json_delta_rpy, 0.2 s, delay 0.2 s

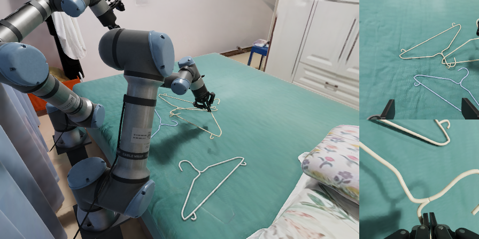R 682 -24 100, 41 -16 -90, 85 -30 44, 5. L 373 308 432, 47 1 -88, -1 -100 -1, 88. Camera -20 -804 745, 45 69 -57, 84 -55 0

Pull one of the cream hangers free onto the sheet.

{"right": {"position": {"x": 15.4, "y": -18.6, "z": 6.2}, "rotation": {"roll": 0.2, "pitch": 3.4, "yaw": 2.7}, "grip": 0.00}}
